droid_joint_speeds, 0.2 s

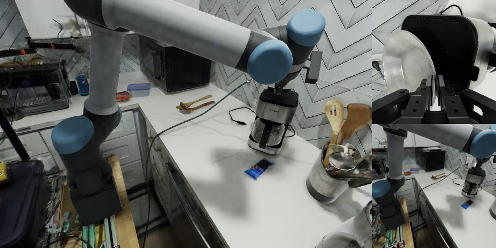R joints -217 -71 88 -117 -50 17, 692 -158 306, 50 42 -76, -58 -49 -65, 6. Camera 98 -566 570, 39 73 -56, 89 -46 1

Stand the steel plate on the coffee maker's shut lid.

[-0.01, 0.05, -0.05, 0.00, 0.00, -0.01, 1.00]
